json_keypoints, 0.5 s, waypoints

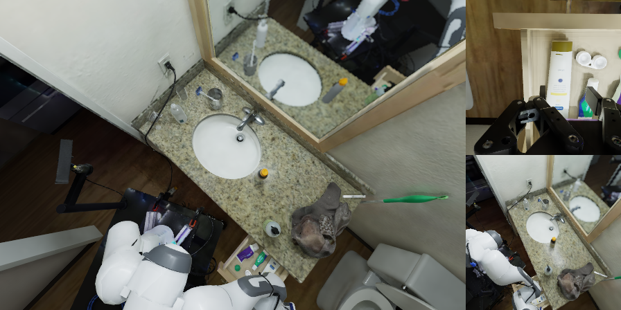R 582 -21 -5, 1 1 -100, -93 37 -1, 58. Camera 293 329 1001, -8 22 -97, 94 34 0
{"arm": {"points": [581.1, -22.2, 114.8, 618.5, -35.3, -5.0, 546.2, -6.2, -5.4]}}

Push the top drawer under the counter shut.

{"arm": {"points": [572.6, -41.6, 134.4, 608.3, -55.9, 14.3, 536.4, -26.8, 14.5]}}
